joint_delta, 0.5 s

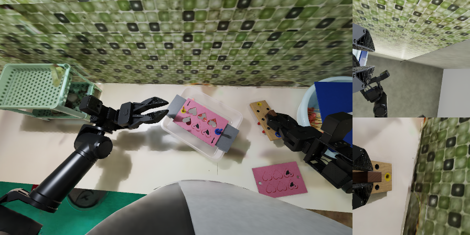R joints 53 -37 -15 -135 -34 27 -1, 311 -300 67, 74 19 -65, 26 -97 1, 18. L joints 18 40 -17 -96 56 -24 -74, 277 110 224, 14 -93 35, -98 -8 18, 23. Camera 144 44 607, 26 8 -96, 6 -100 -6

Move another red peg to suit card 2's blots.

R499500502499500505499518 L500500500500500500500501
